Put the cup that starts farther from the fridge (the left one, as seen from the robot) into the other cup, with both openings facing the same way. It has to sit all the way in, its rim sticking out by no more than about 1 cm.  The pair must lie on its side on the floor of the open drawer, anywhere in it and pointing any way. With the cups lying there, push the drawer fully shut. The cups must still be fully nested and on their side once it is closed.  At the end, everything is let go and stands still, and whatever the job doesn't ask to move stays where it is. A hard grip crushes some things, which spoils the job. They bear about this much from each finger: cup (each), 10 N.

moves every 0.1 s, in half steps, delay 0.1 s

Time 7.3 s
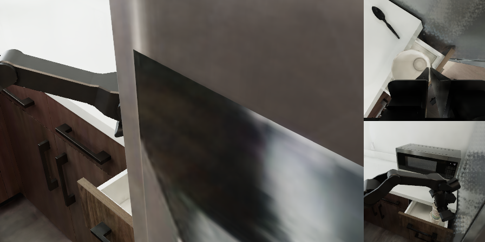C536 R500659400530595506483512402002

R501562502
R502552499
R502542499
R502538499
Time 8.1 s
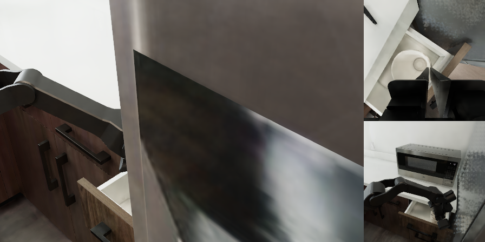C536 R500676400530595506483512402002

hold
hold
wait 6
R501500497500500500516
R502500499500500500516
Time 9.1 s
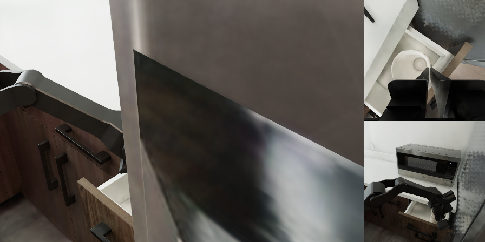C536 R500676400530595506483512402010

R500500500498500501508
hold
hold
hold
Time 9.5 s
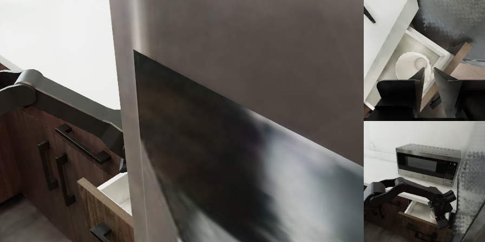C536 R500675400530595506483512402019

hold
R499510503500500504500
R499520503501498509500
R500522500503498512500
R500524500503498512500
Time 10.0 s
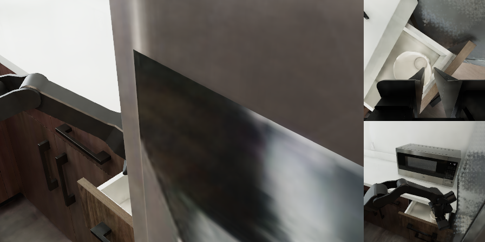C536 R500678401525597507484511402019

R500512500501500506500
R500506500
hold
hold
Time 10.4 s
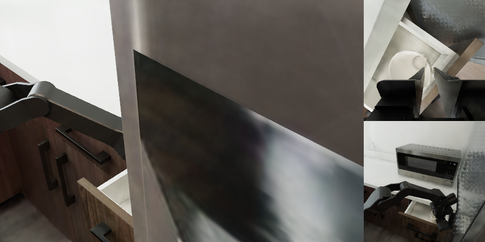C536 R500680400522597508483511402019

hold
hold
R499500498500500500488
R500500500500500500488
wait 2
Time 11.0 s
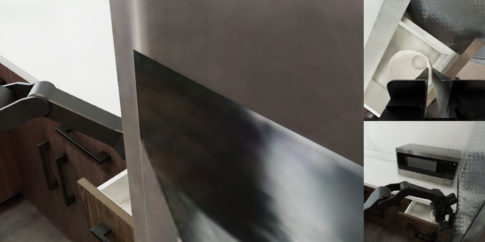C536 R500680400522597508483511402004

hold
hold
R498498501499498498500
R498494501497496495500
R495492503494492487500
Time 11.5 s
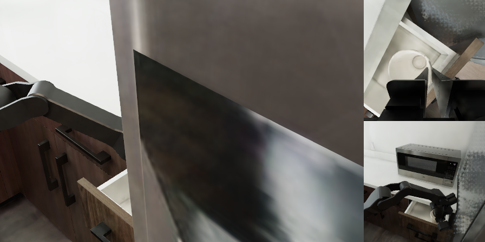C536 R500680401523597507484511402004

R493488507493488481500
R491488513488482474500
R491486515483480468500
R491488520479478466500
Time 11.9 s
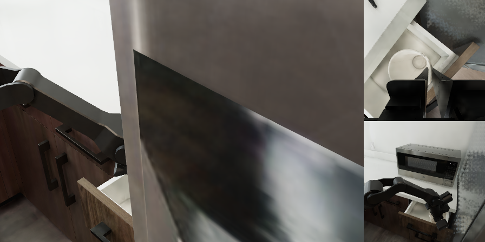C536 R499677403539592504497505400004

R492490521479478466500
R495492522479480466500
R495494522477480467500
R494498525474480467500
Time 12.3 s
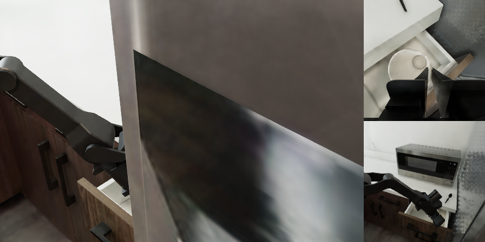C536 R498676407559581498512490401004

R497500525474482467500
R497504525473484468500
R500506526471484469500
R500512526469484470500
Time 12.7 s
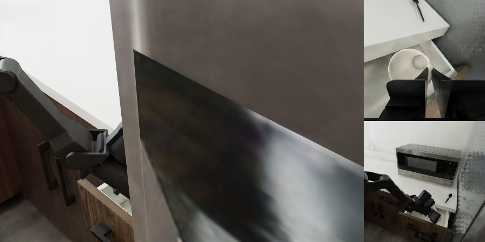C536 R498676412576564494519468407004

R502514525470486471500
R501512521475490475500
R500512519478492481500
R500510512485494488500
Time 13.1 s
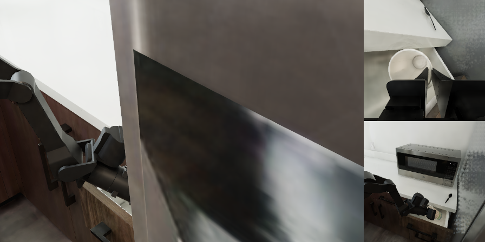C536 R499678417587548491520448417004

R500510507490496492500
R499506503
hold
hold
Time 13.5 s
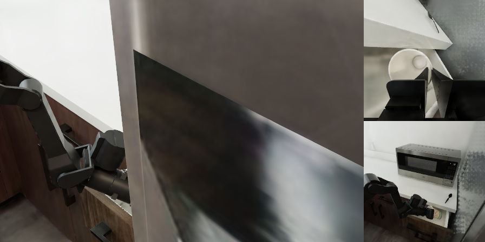C536 R499679418589545491520444419004

hold
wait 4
R501508497500500507540
R503514498501500513540
R506516501502500515540
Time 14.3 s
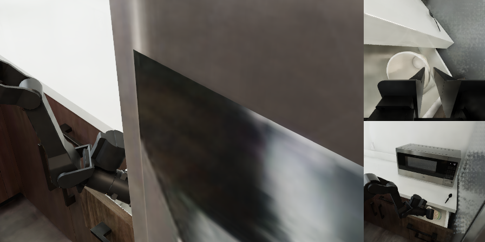C536 R498681417587549490522445420039

R506516501502500515540
R504516500501500513533
R504516500501500513516
R504516500502500515500
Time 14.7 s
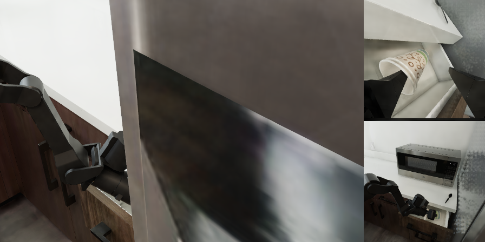C536 R499684418582557491527448419086

R503518501502500515500
R502510499501500509500
R500504500
R492490503
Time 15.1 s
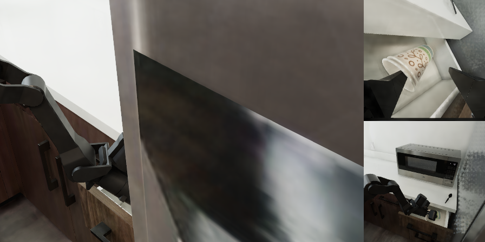C536 R499687417577563491531451418086

R483480503
R466470502
R454464503
R459466502
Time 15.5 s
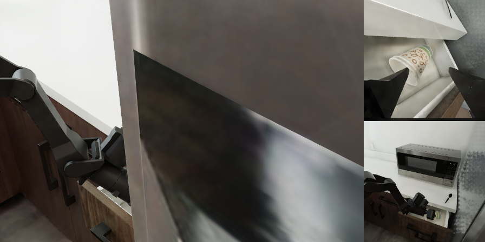C536 R493682418577563492531451419086

R470474505
R485486502
R496496500
hold
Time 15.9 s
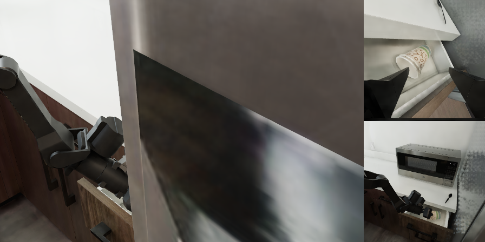C536 R490678419577563492531451419086

hold
R491494494506500501460
R482492490512500500460
R462488477524498501460
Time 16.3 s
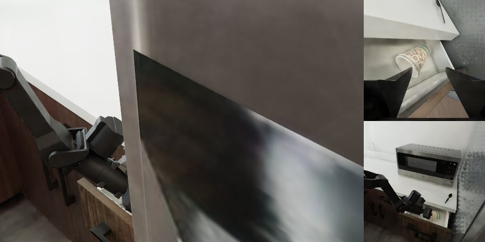C536 R488677417577563493531454417050

R445482469533496503460
R435478461538496504480
R433478462541498505491
R438480466538498504507
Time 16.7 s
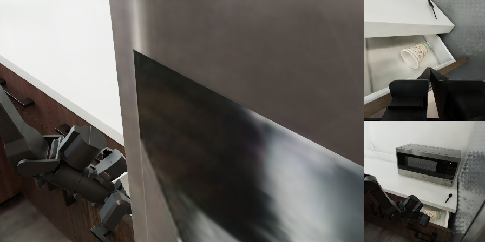C536 R476673410576565510532477408008

R444482467535496504500
R455504477527496502500
R463522486522498501500
R479548497513498501500
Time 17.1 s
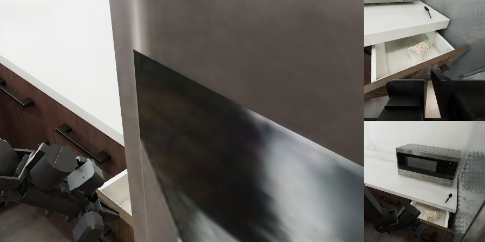C536 R467673406575562524533497406005

R490564504
R498564508
R498556508500498500500
R507538515500496500500
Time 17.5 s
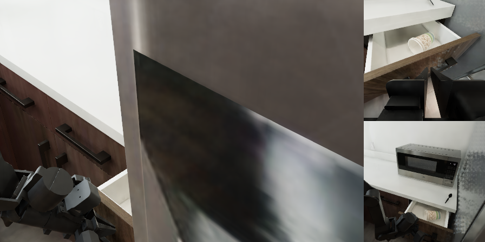C536 R465684407574562526534499406005

R516524518
R519508519499496498500
R514502515
R512498511500496500500
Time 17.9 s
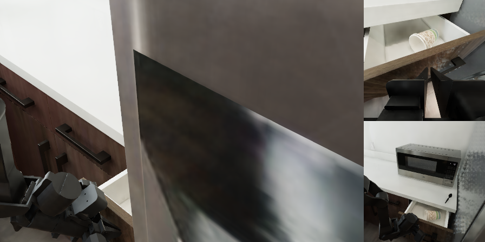C536 R468687410574561528536499407005

R512500511
R520500521500494500500
R531500530500492500500
R547496548499488498500
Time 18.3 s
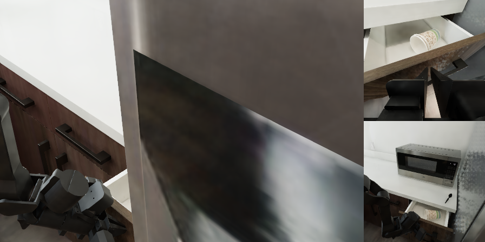C536 R472688413572562530539499408005

R554496556500488500500
R559496560500486500500
R558496558500486500500
R556496559499486498500
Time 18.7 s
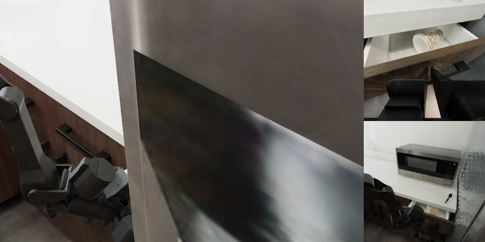C536 R483688424569562537547499412005

R556496559499486498500
R550496554500486500500
R546496547500488500500
R532498532500492500500
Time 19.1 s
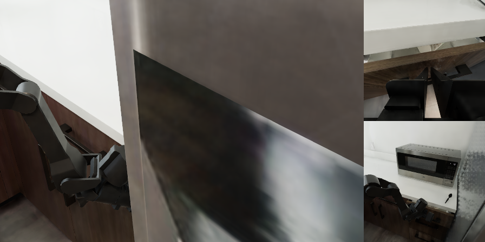C536 R493688434566562542555499416005

R521498522
R514498515
R513500513500498500500
R511500510
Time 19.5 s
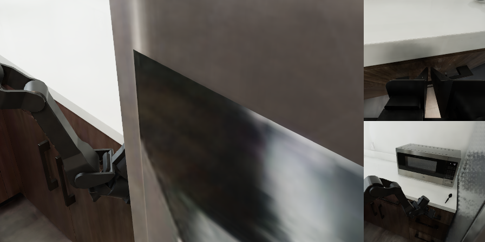C536 R496688438565563544557498418005

R508500509
R506500506
R506498506
R503498505
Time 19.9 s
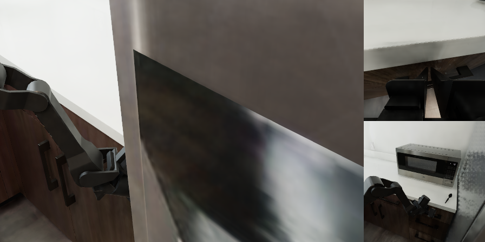C536 R497688439564563544557498418005

hold
hold
hold
R502498503
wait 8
R494494494500500500540
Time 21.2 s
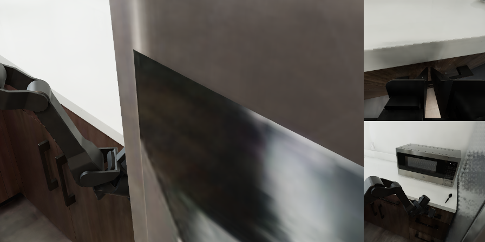C536 R497688439564563544557499418005

R484488486500502500540
R465478467500504500526
R451472453500508500505
R460476459500506500500
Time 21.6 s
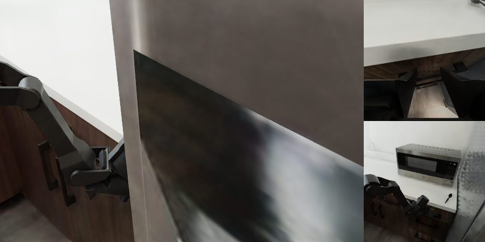C536 R491684433566563542554499416045

R473484472500504500500
R487492487
R495496496
hold
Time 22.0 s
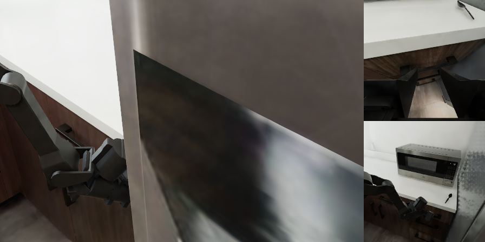C536 R488682430567563540553499415045

hold
hold
hold
hold
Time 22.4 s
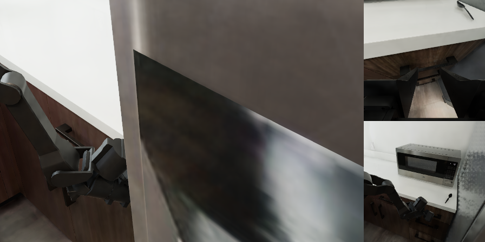C536 R488682430566563541553499415045

hold
hold
hold
hold
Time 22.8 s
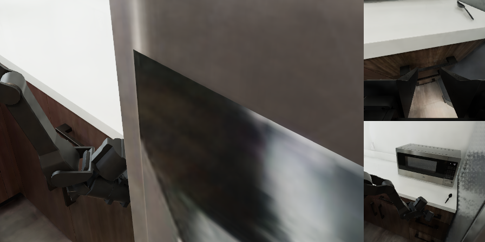C536 R488681430567563541553499415045

hold
hold
hold
hold
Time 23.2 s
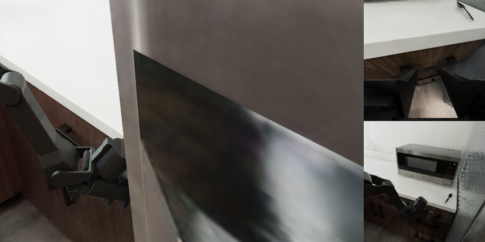C536 R488681430567563541553499415045

done
